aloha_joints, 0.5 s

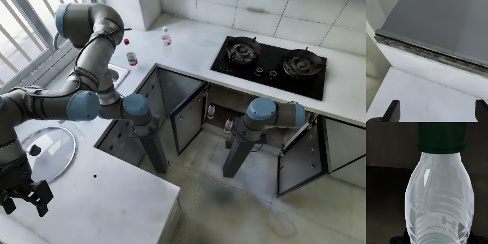R joints -92 -245 -24 64 83 3, 466 -483 111, 90 -16 -40, -17 -99 0, 55. L joints 90 -77 -100 -59 91 0, -530 435 1175, -57 0 -82, 0 100 0, 87. Camera -563 1 1723, 52 7 -85, 7 -100 -4
[1.571, -1.344, -1.749, -1.032, 1.582, 0.000, 0.99, -1.599, -4.270, -0.424, 1.119, 1.452, 0.055, 0.63]

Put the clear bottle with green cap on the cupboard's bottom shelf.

[1.571, -1.344, -1.749, -1.032, 1.582, 0.000, 1.00, -1.599, -4.291, -0.381, 1.097, 1.453, 0.056, 0.17]
